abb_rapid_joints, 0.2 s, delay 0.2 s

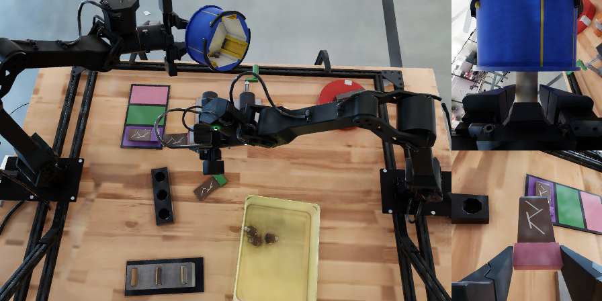R joints -9 121 81 0 3 -22, 95 94 100, 16 74 -65, 95 6 31, 37. L joints 51 97 54 29 30 -113, 319 86 226, 34 -91 -22, -54 0 -84, 30. Camera -232 -10 863, 37 3 -93, 4 -100 -1
T_ROB_R: MoveAbsJ [-8.7,120.9,80.8,-0.5,2.9,-21.7], vmax, fine, tool0;
T_ROB_R: g_MoveTo 37.2;
T_ROB_L: MoveAbsJ [51.1,96.7,53.8,28.7,29.5,-113.2], vmax, fine, tool0;
T_ROB_L: g_MoveTo 29.9;

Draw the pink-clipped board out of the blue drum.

T_ROB_R: MoveAbsJ [-9.5,130.0,80.7,12.6,-5.5,-10.5], vmax, fine, tool0;
T_ROB_R: g_MoveTo 0.0;
T_ROB_L: g_MoveTo 0.0;
